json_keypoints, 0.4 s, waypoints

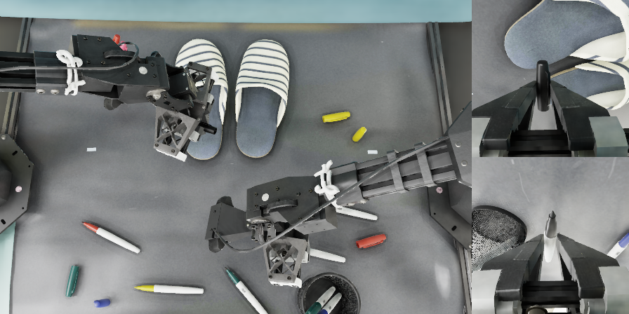R -107 -131 44, -20 -39 -90, 98 -14 -16, 11. L 100 48 93, 6 -21 -98, 93 -35 13, 11. Camera -159 -21 784, 28 1 -96, 2 -100 -1
{"right": {"points": [-82.2, -84.7, 151.4, -121.6, -129.1, 46.1, -91.8, -133.3, 41.1]}, "left": {"points": [93.0, 73.0, 209.8, 114.0, 42.6, 94.7, 85.6, 53.2, 90.7]}}

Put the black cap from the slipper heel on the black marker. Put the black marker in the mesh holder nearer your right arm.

{"right": {"points": [-79.6, -93.4, 198.8, -114.5, -115.7, 85.7, -95.0, -116.7, 81.6]}, "left": {"points": [61.7, 102.9, 252.8, 77.7, 45.0, 148.4, 64.4, 58.0, 141.0]}}
